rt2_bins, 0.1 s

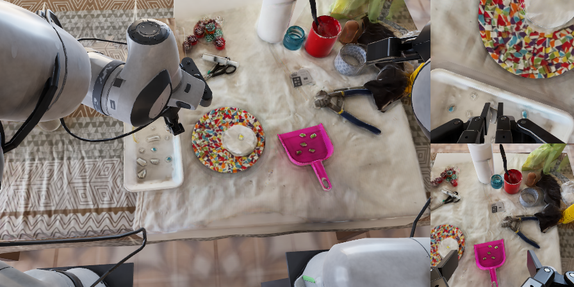R 350 -344 400, 48 2 -87, 1 -100 -1, 88. L 401 69 81, 0 -2 -100, -92 -40 1, 13. Camera -3 -2 863, 41 -5 -91, -6 -100 2

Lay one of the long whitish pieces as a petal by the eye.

0 128 128 128 128 128 128 0 126 116 128 128 128 136 254
